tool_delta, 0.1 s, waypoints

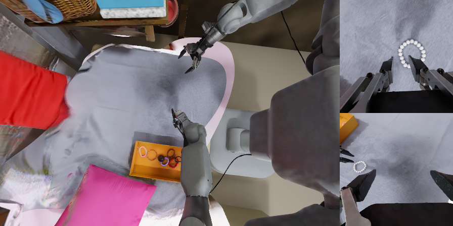R 66 680 414, -59 77 -24, -37 1 93, 100. L 42 866 147, -22 91 36, 85 0 52, 28. Camera 915, 0 98 21, 100 0 0

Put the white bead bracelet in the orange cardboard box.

R500500500500500500499 L500501531500500501501
